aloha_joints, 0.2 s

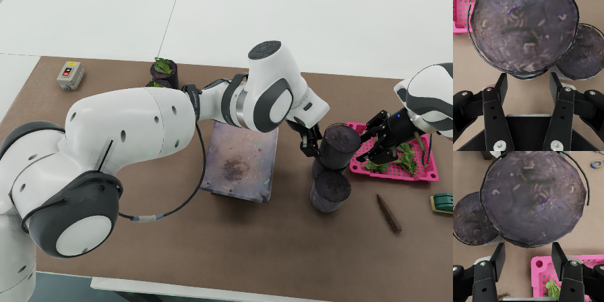R joints 4 -9 -3 -133 34 122 -104, 488 -296 152, 2 47 -88, 100 -7 -1, 56. L joints -39 29 -14 -88 -23 135 63, 498 -188 143, -5 -49 -87, -100 9 0, 56. Camera -10 5 864, 54 6 -84, 9 -100 -1
[-0.674, 0.510, -0.238, -1.531, -0.395, 2.352, 1.099, 0.63, 0.064, -0.153, -0.055, -2.325, 0.594, 2.136, -1.812, 0.63]

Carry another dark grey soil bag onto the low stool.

[-0.694, 0.557, -0.241, -1.460, -0.371, 2.341, 1.066, 0.64, 0.088, -0.146, -0.028, -2.336, 0.643, 2.190, -1.793, 0.64]
